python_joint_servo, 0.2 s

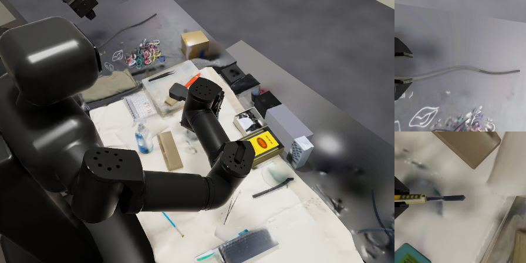R joints -59 -26 82 -100 12 50 76, 430 -31 30, -4 13 -99, 94 35 1, 7. L joints -44 92 -39 -92 81 74 2, 398 619 184, 38 19 -91, 1 -98 -20, 25. Camera -42 -571 1028, 38 44 -82, 76 -65 0
right.servo_j([-1.023, -0.456, 1.434, -1.740, 0.202, 0.879, 1.325])
right.gripper.move(0.007)
left.servo_j([-0.763, 1.612, -0.676, -1.614, 1.420, 1.291, 0.027])
left.gripper.move(0.025)

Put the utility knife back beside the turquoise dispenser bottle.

right.servo_j([-0.988, -0.427, 1.431, -1.694, 0.215, 0.861, 1.307])
right.gripper.move(0.000)
left.gripper.move(0.026)
